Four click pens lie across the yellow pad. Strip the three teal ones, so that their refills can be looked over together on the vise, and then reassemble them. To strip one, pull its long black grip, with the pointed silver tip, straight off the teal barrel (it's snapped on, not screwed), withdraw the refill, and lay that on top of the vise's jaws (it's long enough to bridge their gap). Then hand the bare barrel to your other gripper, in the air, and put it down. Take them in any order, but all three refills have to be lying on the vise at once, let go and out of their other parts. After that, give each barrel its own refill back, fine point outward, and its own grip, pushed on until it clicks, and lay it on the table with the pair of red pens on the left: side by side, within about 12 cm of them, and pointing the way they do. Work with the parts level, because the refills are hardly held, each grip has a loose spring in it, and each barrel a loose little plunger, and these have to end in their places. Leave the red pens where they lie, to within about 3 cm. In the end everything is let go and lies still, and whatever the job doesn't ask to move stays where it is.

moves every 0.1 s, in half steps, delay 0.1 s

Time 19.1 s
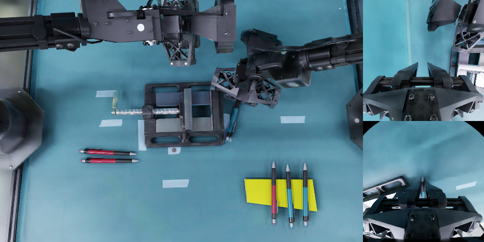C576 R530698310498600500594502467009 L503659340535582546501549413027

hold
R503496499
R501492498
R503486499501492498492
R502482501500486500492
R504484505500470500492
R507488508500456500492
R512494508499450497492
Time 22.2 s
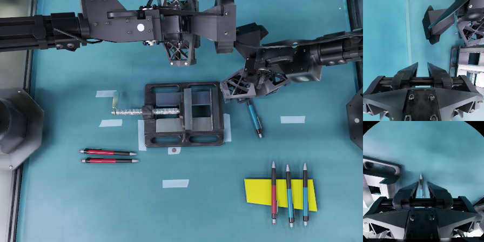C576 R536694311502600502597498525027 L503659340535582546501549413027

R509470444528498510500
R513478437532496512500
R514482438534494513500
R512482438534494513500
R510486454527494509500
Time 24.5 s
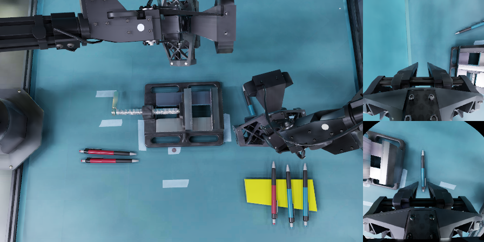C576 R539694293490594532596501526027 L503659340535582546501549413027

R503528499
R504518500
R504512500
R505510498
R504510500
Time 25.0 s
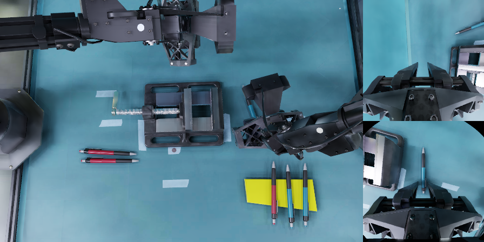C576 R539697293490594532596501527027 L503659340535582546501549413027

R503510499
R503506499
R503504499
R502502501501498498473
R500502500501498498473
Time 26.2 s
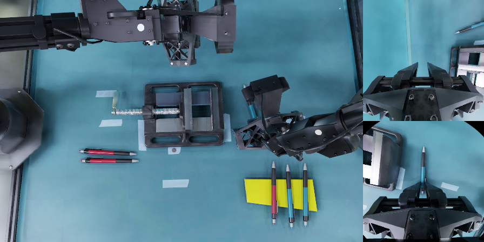C576 R541698293493594533596498527009 L504659340535582546501549413027

R493438501
R488436498497500505492
R484442496498500508492
R483460498498500508492
R483472498498500508492
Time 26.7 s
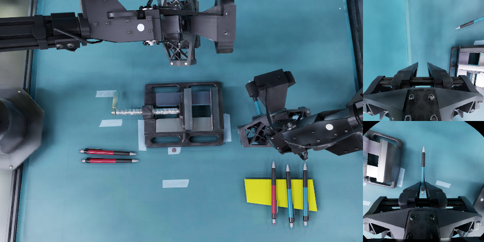C576 R542689293494594533596496527009 L504659340535582546501549413027

R485480499499500506492
R483480498499500506492
R483482498499500506492
R483482498498500508492
R488486498497498505492
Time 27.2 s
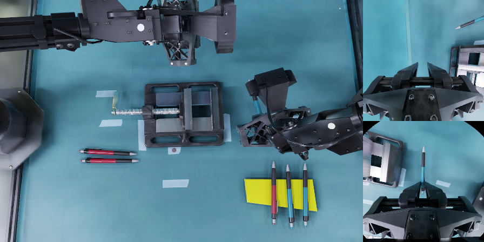C576 R541688293493594533596498527009 L504659340535582546501549413027

R491492500
R496496500
hold
hold
hold
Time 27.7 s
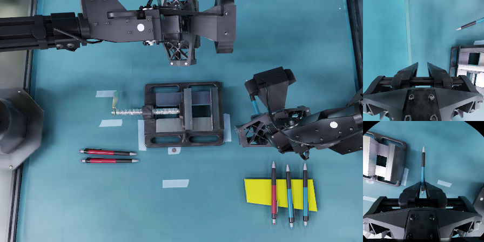C576 R540687293492594532596499528009 L504659340535582546501549413027

hold
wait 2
R500500504499496502492
R499498511501494503492
R500492527499484506492
R507492539498474508492
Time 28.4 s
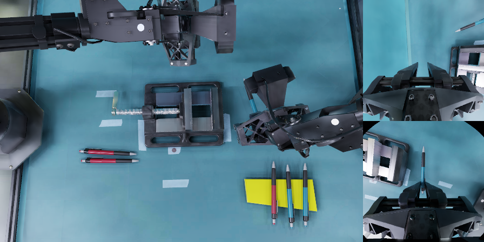C576 R538686294487594531595502532009 L504659340535582546501549413027

R507488560495464513492
R508486572493456514492
R507482582489450517492 L502500501
R508482585486446518492 L501502503
R509482583485448517492 L503506506
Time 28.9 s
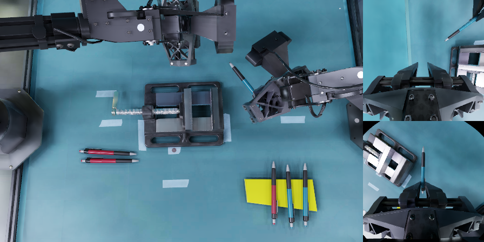C576 R538681308469593518577513563009 L504659340535582546501549413027

R506492553485472512492 L503506506
R503490551480474512492 L504504505
R497482557478458511500 L503506511502500501500
R496476581475452514500 L507506513
R495476588469452511500 L504504513
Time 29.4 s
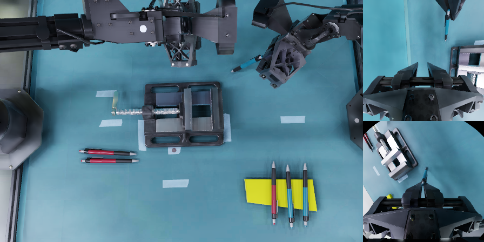C576 R539676323457590495545526585000 L504661340534582546500549413027

R493474584469448509500 L503502513
R492476572470450505500 L501500512
R490480567473452504500 L501500512
R500500500500500500500 L500500500500500500500
R500500500500500500500 L500500500
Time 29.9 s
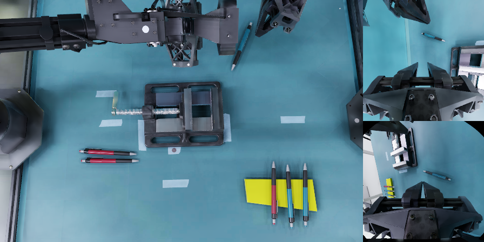C576 R539670341460585466513542590000 L505661340534582546500549413027

R497498494
R496500498493492501500
R497504501
R496506498
R496504498
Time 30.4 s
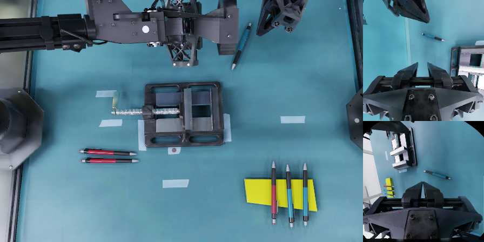C576 R539670340460585466511541590000 L505661340534582546500549413027

R496506500
R496502498
hold
hold
hold
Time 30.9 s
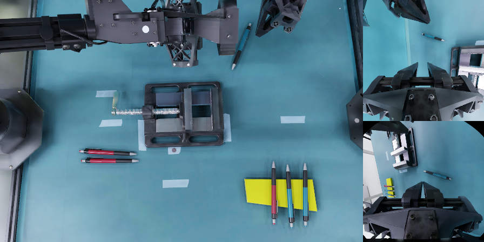C576 R539670340460585464511543590000 L505661340535582546499549413027

hold
R508498506500500500527
R516496508500498500527
R540490518496494500520
R559486526494492499500
R573482533492492498500 L504504500498494499500
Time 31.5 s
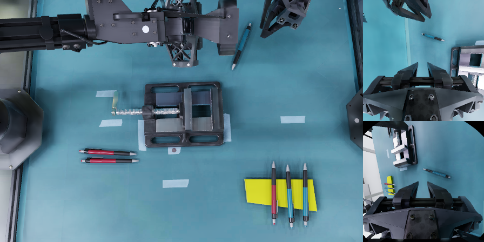C576 R544669342461583461508545589027 L505661340535582546499549413027

R576480532492490498500 L507506499496488500500
R575482530489488499500 L519518498488474501500
R571482528489488499500 L527526496483462498500
R556488522492492498500 L540534489478450495500
R540492514495494497500 L549540485474442493500
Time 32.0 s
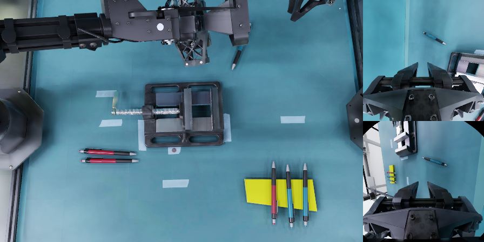C576 R559665349464581453501551586027 L509665342525586545521540411027

R518496505 L553546480472436492500
R509500500 L556544479472434488500
R503500499 L555542481474434484500
R501500498 L556540484475434483500
L554544483479436480500
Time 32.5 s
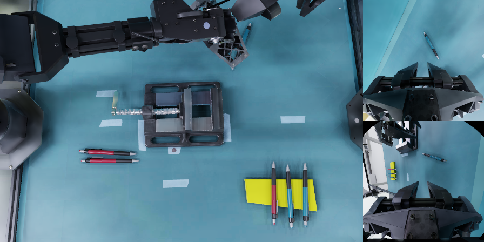C576 R562664350465580452500552586027 L520676340513592536568518429027

L553550485482438479500
L545550487487448482500
L538548488490458484500
L524536488495474488500
L515524488499486493500
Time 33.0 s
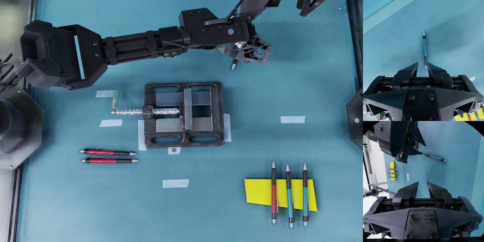C576 R562664350466580451500552586027 L528688339512594531592501460027

L513506489500496496500
L511496488
L507492490
L506492489
L506490489
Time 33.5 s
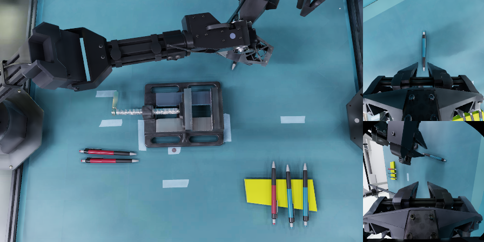C576 R562664350466580451500552586027 L529690339512594531592500462027

L505490491
L503494495
L501494498
L500494500
L501492503
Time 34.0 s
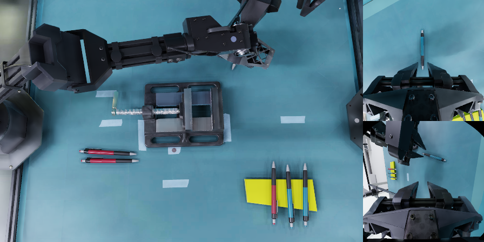C576 R562664350466580451500552586027 L530690337513594531592500461027

L501494503
L501494503
L500496500
hold
L500496500
L500496500
L500496500
hold
hold
hold
L499496502
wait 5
L499506502
L498512504
L499512506
L497516505
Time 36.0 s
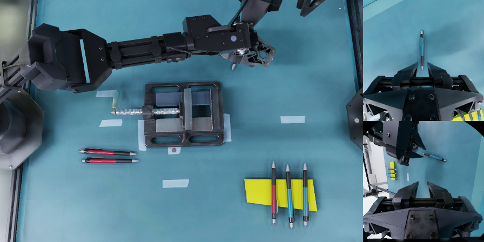C576 R562664350466580451500552586027 L531689337514594531592499461027

L495524506
L495526504
L493530505
L491536504
L491536504
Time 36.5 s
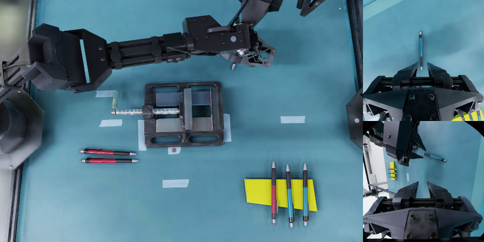C576 R562664350466580451500552586027 L531690337516594531592498460027

L491538504
L491544504
L491544504
L488544505499498506500
L487548504499498506500
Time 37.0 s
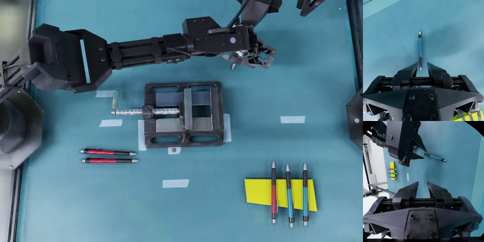C576 R562664350466580451500552586027 L532691338517594531592497460027

L487550504499498506500
L488546505499498506500
L487546503498500508500
L487548503498498508500
L488548505499498506500
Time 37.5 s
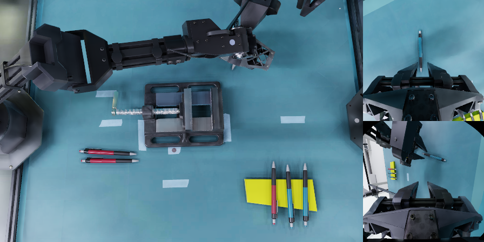C576 R562664350466580451500552586027 L532693338517593531592497460027

L489546503499500506500
L488546505499498506500
L487548504498498508500
L487550504498498508500
L487546504499498506500
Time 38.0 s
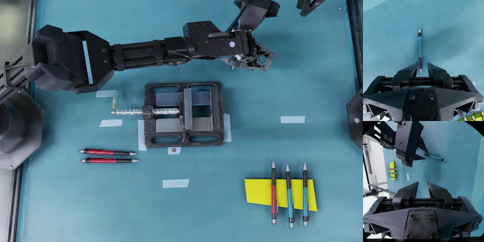C576 R562664350466580451500552586027 L532696338516594531592497460027

L488544505499498506500
L488544505499498506500
L487544504499498506500
L488538505499500506500
L487536504499498506500
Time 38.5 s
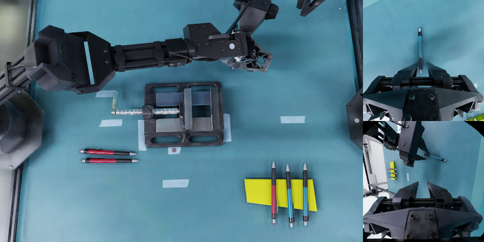C576 R562664350466580451500552586027 L532697338517593531592497460027

L487536504498498508500
L487536503498500508500
L488534505499498506500
L500500500500500500500
L500500500
L500500500
L498500499
L498496499
L498496499
L498496499
L498496499500500500473
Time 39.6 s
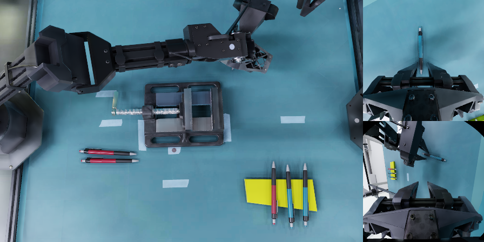C576 R562664350466580451500552586027 L531698338516594531592497460027

L498494499500500500473
L498496499500500500487
L501494498500500500491
L498496499500500500491
L499496497500500500491
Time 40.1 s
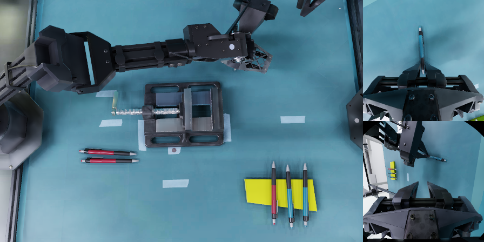C576 R562664350466580451500552586027 L531698338516594531592498460010

L501486498
L501480498
L503464499
L504452500
L503446504501506498491
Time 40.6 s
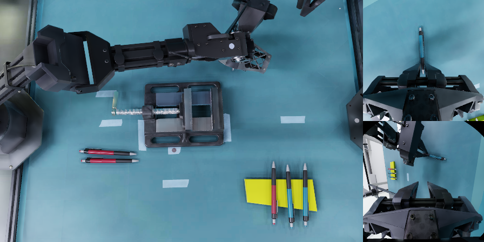C576 R562664350466580451500552586027 L530696337513594531592500461010

L502446505503510499491
L496450507506520501491
L488458510506526505491
L477462515509534509491
L468464517511540513491
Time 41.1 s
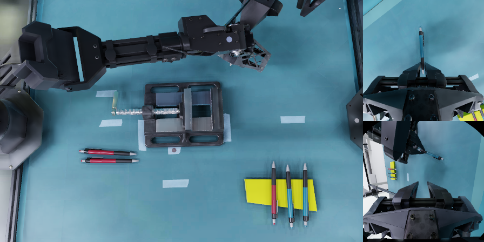C576 R562664350466580451500552586027 L527688337514594531584505446009

L463460524515544515491
L460460524517548515491
L459460522518548514491
L459460522520548513491
R491500500 L459460522522550509491
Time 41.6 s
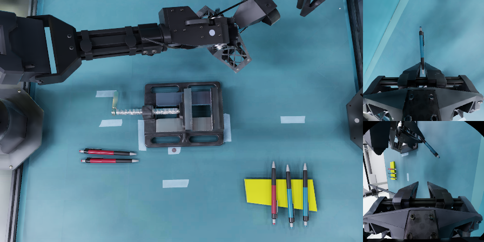C576 R562664350466580451500552586027 L518681341515592537557523421009

R484500501 L459464524522550509491
R457496500 L459462522523550507491
R436494501 L459464522523550507491
R417492500 L465468520522546505491
R409490502 L468472519521542502491
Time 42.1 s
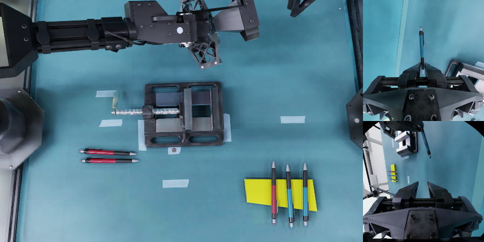C576 R553664350466580451501552585027 L509673344525586544520540411009

R406490503 L481478515518534500491
R404488502 L490482515513528500491
R411490503 L504490509509520500491
R416488502 L512496506505512498491
R437490504 L515500506503506499491
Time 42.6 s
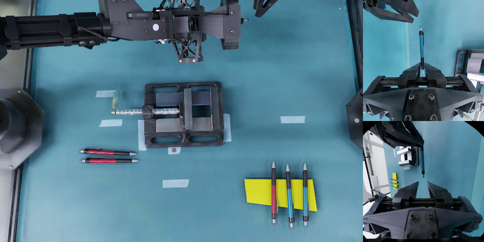C576 R534663350467580450501553585027 L507669346534582547502549413009

R455490504 L515504506
R476492503 L513504505
R488490505 L512506504
R494492503 L509508505
R494492503 L509510505
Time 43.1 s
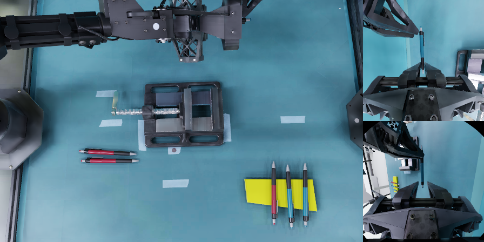C576 R529663350467580451500552585027 L508668346535581547501550413009

R495492504 L509508505
R497492505 L507510504
R496494503 L503508504
R496496503 L502504501
R497496501
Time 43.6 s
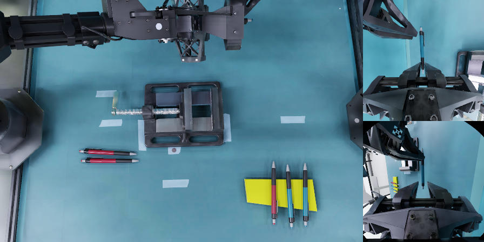C576 R529662350466580451500552585027 L509669346535581546501549413009

hold
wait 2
R498506495
R498514490503496499500
R497524485504496497500
R497530480502494496500
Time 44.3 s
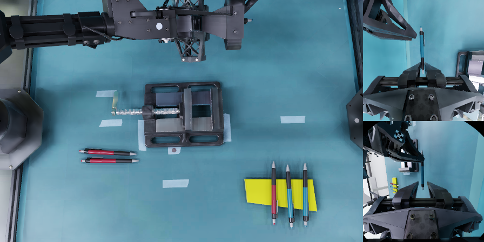C576 R527663350466581452500550586027 L509669346535581546501549413009

R499532479500494496500
R502528483500494496500
R504528484498496495500
R504530484497496496500
R504530484
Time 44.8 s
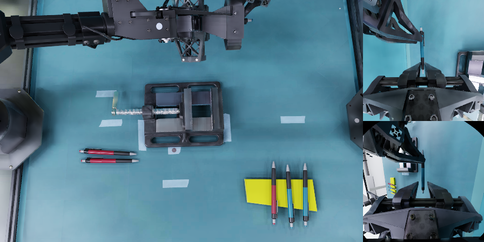C576 R526666348467582453499549587027 L509669346535581546501549413009

R505524487
R506518489
R506516489
R506514489
R506514489
R506512492
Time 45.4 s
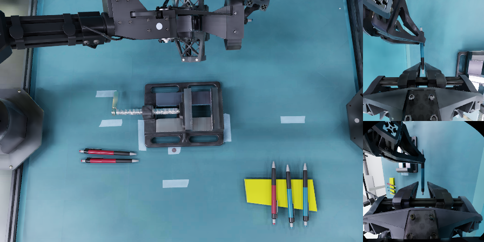C576 R526668347468582453498549587027 L509669346535581546501549413009

R506512492
R505506496
R501504498
R501502498498500499473
R499500497500500500473
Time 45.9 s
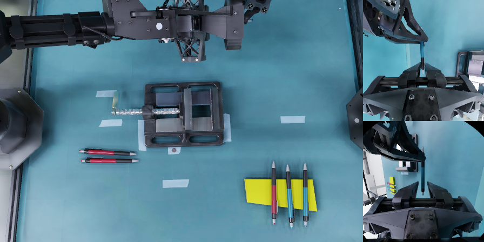C576 R526669346469582452498550586015 L509669346535581546501549413009

R500500500500500500486
R499498502500500500492
R500500500500500500492
R502500501500500500492
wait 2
L499500502500500500514
L500502500500500500510
L499502502500500500507
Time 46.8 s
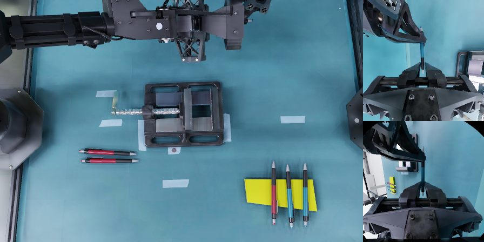C576 R526669346469582452498550586009 L509669346535581546501549413019

hold
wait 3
L496504503500498500500
L497504501500496500500
L497504501500494500500
L496506498
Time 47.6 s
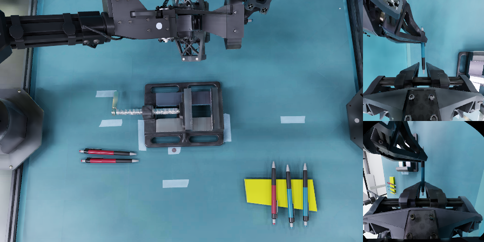C576 R526669346469582452498550586009 L509669347535581547502550413019

L497506496
L498506499
L497506496
L497504496
L498506495
L497506496
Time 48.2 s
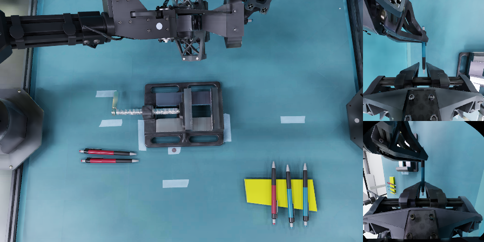C576 R526669346469582452498550586009 L509669347535581548504550413019

L499506497
L499504497
L500502496
hold
hold
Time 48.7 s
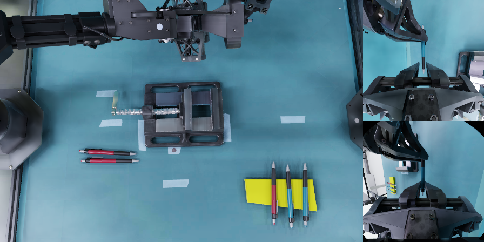C576 R526669346469582451498550586009 L508670347534581548503550413019

hold
hold
L503496499
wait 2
L504500497
L503498499500498500481
L503500499500498500481
L505496498501500498492
L504498502500500500492
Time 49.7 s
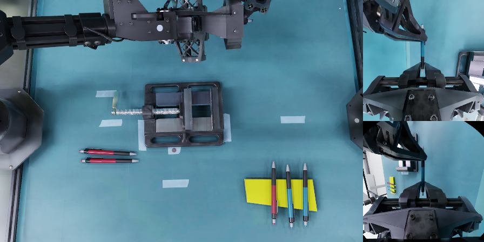C576 R526670346469582452498550586009 L508670347534581548504549413008

L504498500500500500492
L491498500
L479498498
L476496499
L473496500
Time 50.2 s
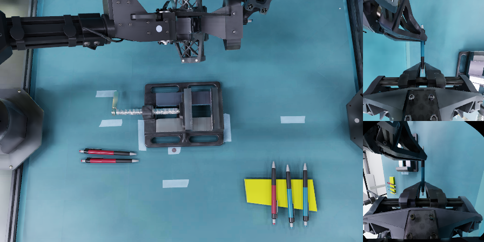C576 R526669345469582451497551586009 L507670346535581548503550413008

R503500504 L473498500
R504500505 L472498501
R507502508 L474500502
R507500508 L475500505
R508500511 L477500506
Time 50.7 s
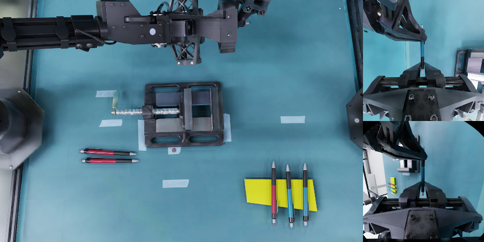C576 R525669344468581451497551586009 L506670345536580547503550413008

R510502512 L476502508
R510502512 L476500508
R510502512 L475500509
R511502513 L464502508
R511502513 L457500509
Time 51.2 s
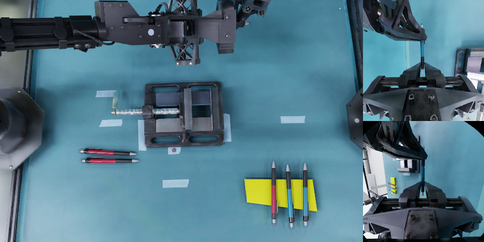C576 R525669344469581451496551586009 L505670345536581547503550413008

R508500511 L461498507
R502500505 L473496504
L478494500
L478492502
L477494501
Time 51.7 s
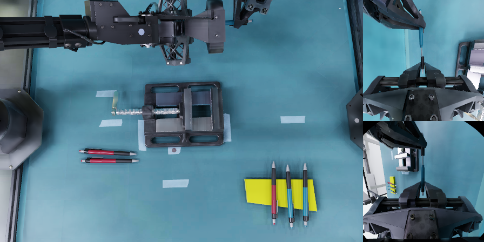C576 R527670346469582451498551586009 L499671346534581548502550413008

L475494501
L477492501
L482492504
L487492504
L488494505
